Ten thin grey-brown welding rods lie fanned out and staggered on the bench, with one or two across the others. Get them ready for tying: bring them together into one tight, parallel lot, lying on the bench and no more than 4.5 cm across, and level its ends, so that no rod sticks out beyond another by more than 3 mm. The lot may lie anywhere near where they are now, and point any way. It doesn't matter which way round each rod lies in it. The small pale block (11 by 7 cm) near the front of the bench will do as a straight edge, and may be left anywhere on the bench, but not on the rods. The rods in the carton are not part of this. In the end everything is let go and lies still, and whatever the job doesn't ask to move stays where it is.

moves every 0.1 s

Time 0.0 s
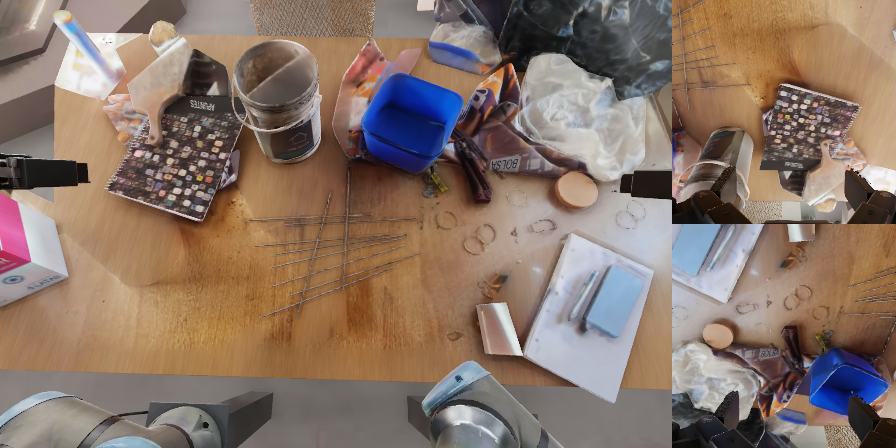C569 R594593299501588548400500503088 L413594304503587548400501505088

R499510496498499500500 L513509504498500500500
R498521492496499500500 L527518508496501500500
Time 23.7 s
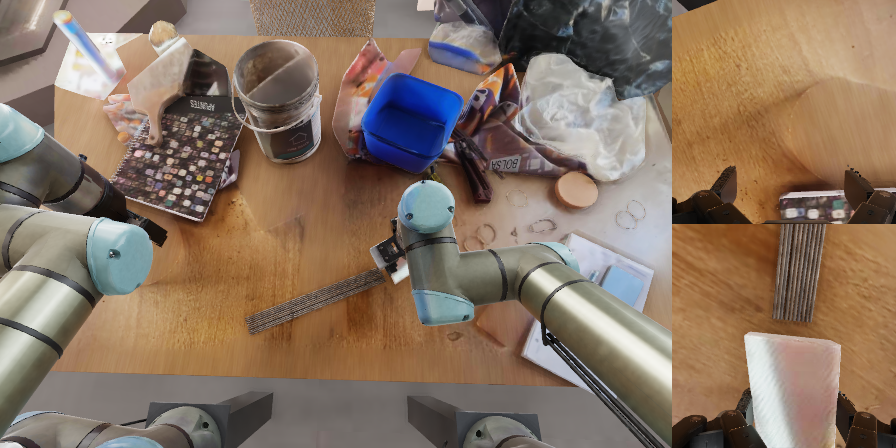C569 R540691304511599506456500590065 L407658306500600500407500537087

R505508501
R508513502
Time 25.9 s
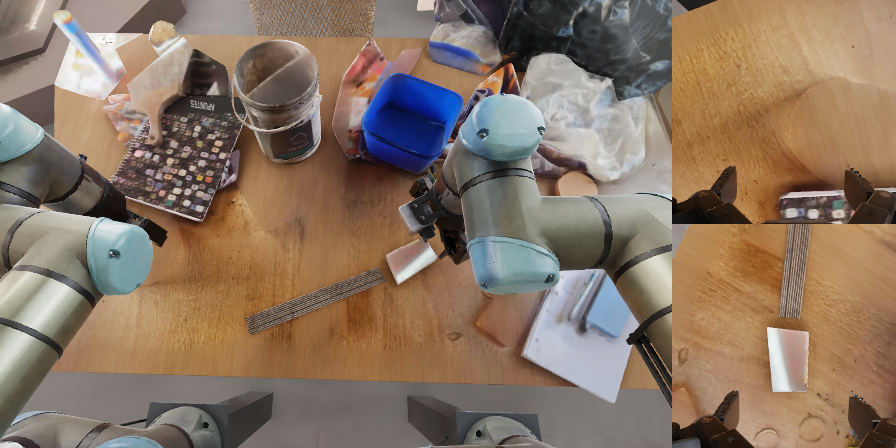C569 R543655304500600500456500590088 L407658306500600500407500537087

hold
hold
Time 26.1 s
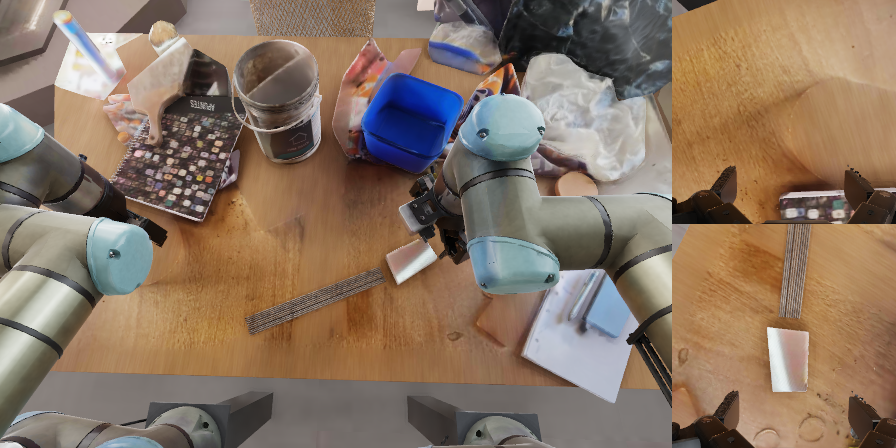C569 R543655304500600500456500590088 L407658306500600500407500537087

hold
hold
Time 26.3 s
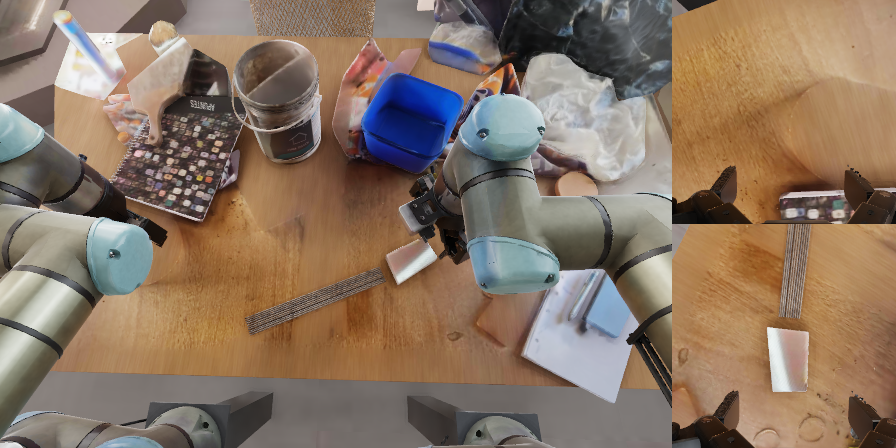C569 R543655304500600500456500590088 L407658306500600500407500537087

done
